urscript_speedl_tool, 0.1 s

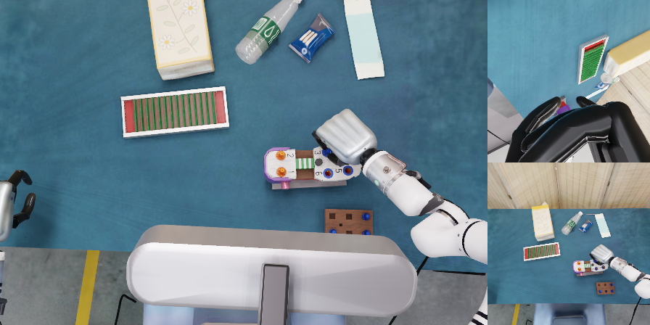R 178 1003 214, -36 89 -26, -58 0 81, 13, tips -20 105 107, -41 117 136, -43 79 92, -54 79 74, -68 84 61. L -414 931 125, 62 67 40, -6 -47 88, 17, tips 28 98 114, 53 115 133, 49 78 87, 63 78 74, 72 83 55. Camera 1117, 0 98 19, 100 0 0

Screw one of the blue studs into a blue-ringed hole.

speedl(in_tool([0.000, 0.000, 0.000, -0.36, 0.00, 0.63]), a=5) # right
rq_move(230) # right
set_thumb([0.000, 0.000, 0.000]) # right
set_index([0.000, 0.000, 0.000]) # right
set_middle([0.000, 0.000, 0.000]) # right
set_ring([0.000, 0.000, 0.000]) # right
set_little([0.000, 0.000, 0.000]) # right
speedl(in_tool([0.000, 0.000, 0.000, 0.00, 0.00, 0.00]), a=5) # left
rq_move(209) # left
set_thumb([0.000, 0.000, 0.000]) # left
set_index([0.000, 0.000, 0.000]) # left
set_middle([0.000, 0.000, 0.000]) # left
set_ring([0.000, 0.000, 0.000]) # left
set_little([0.000, 0.000, 0.000]) # left
